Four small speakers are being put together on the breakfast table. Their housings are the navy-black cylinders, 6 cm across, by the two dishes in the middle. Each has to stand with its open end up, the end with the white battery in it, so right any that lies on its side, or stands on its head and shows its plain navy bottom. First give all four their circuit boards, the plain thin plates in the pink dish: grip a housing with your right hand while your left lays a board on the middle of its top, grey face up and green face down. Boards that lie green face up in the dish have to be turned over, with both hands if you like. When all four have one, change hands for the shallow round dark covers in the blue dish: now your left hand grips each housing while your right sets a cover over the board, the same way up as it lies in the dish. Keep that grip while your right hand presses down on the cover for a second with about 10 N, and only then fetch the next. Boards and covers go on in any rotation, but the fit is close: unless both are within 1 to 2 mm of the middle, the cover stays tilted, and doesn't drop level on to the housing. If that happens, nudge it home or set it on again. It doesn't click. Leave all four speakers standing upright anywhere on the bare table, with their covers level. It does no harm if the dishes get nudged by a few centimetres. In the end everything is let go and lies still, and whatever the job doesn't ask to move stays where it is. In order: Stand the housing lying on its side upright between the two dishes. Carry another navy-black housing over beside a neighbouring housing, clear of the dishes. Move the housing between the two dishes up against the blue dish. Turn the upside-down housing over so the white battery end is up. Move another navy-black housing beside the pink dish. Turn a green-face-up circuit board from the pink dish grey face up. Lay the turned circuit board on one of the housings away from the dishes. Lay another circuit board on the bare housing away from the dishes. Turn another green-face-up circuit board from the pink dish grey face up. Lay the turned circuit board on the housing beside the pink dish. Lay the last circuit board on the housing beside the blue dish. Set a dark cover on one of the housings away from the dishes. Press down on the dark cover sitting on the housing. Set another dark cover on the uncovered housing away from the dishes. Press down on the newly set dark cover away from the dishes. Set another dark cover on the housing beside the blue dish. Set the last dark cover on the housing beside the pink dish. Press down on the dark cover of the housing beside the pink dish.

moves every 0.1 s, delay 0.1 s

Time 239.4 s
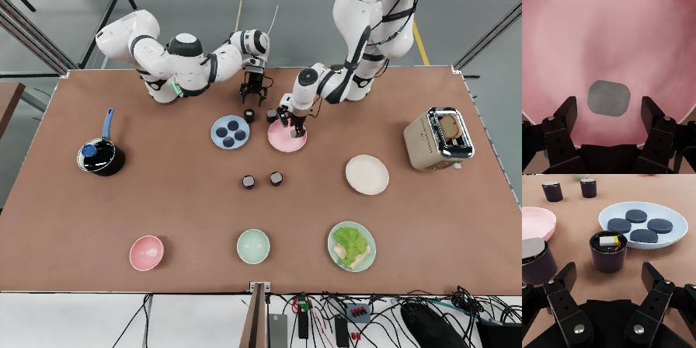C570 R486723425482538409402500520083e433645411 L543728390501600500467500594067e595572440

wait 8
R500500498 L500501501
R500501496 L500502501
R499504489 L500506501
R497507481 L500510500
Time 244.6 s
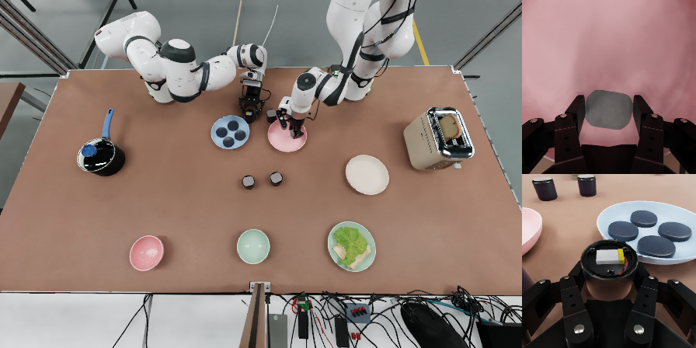C570 R484729410483537409402500519061e426644402 L542733390500600500468500595051e590575438

L507499500
L507499500
L507499500
L507499500
L507499500
L507499500
L507499500
L507499501
R500500500500500500484 L506499502
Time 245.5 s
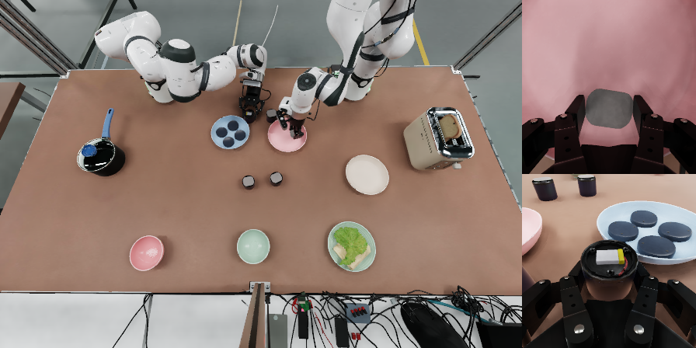C570 R484729410483537409402500519061e426644402 L542733389500600500467500594052e590575438

R500500501500500500484 L505499502
R500500500500500500485 L505499502
L505499503
L505499503
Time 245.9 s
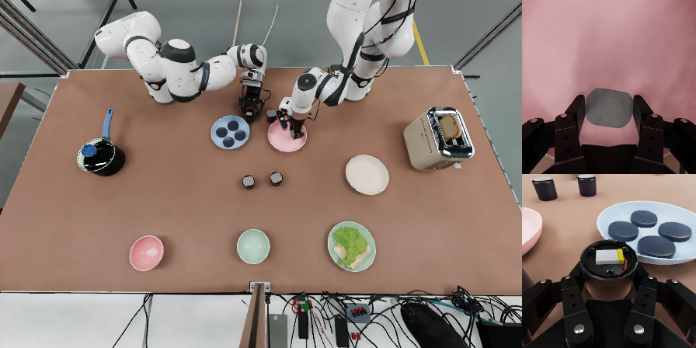C570 R484729410483537409402500519059e426644402 L543733389500600500467500594052e590575438

L505499503
L505499503
L505499503
L505499503
R500501500 L504499503500500499491
L504499503500500499491
R500502500 L504499503500499499491
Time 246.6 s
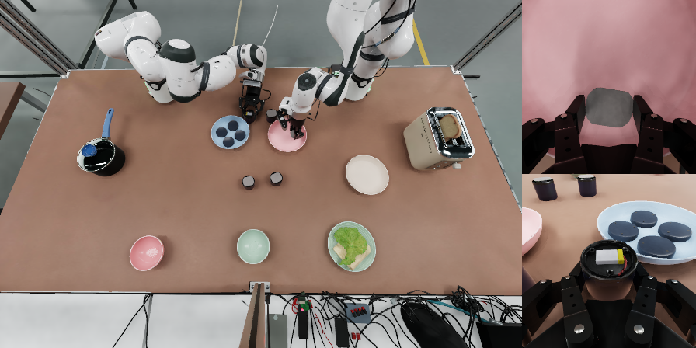C570 R484729410483537409402500519059e426644402 L543733389501600500468501595050e590575439

R500503500 L504499503501499499493
R500503500 L504499503501499499493
R500503500 L504499503501499499493
R500503500 L504499503
R500503500 L504499503
R500503500 L504499503
R500503500 L504499503
R500503500 L503499503
